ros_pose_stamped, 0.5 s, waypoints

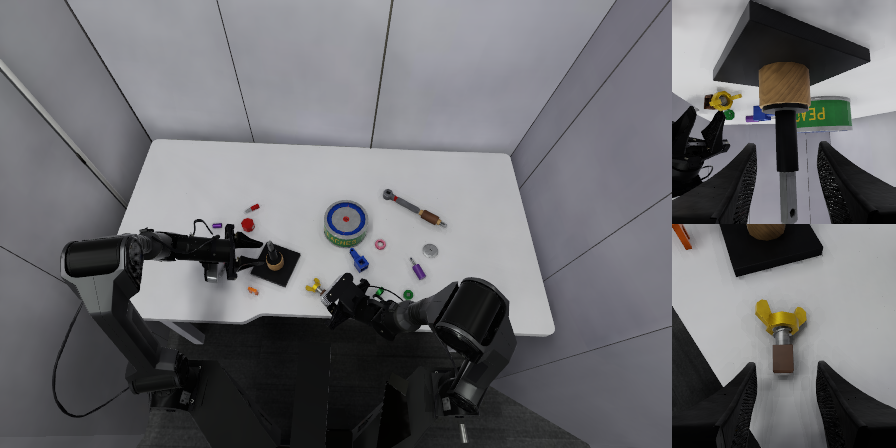R 210 -26 34, 44 54 -71, 79 -62 2, 38. L 301 166 88, 19 -86 -48, 98 21 1, 39. Camera -89 -22 936, 50 -1 -87, 2 -100 2
right_pose: {position: {x: 0.2098, y: -0.0256, z: 0.0336}, orientation: {x: -0.831, y: -0.408, z: -0.344, w: 0.158}}
right_gripper: {position: 0.0384}
left_pose: {position: {x: 0.3007, y: 0.1665, z: 0.0881}, orientation: {x: 0.544, y: 0.668, z: -0.317, w: 0.397}}
left_gripper: {position: 0.0395}

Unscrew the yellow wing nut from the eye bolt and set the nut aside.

right_pose: {position: {x: 0.2156, y: -0.0155, z: 0.0276}, orientation: {x: -0.830, y: -0.410, z: -0.344, w: 0.159}}
right_gripper: {position: 0.0380}
left_pose: {position: {x: 0.2999, y: 0.1663, z: 0.0882}, orientation: {x: 0.545, y: 0.668, z: -0.317, w: 0.395}}
left_gripper: {position: 0.0401}
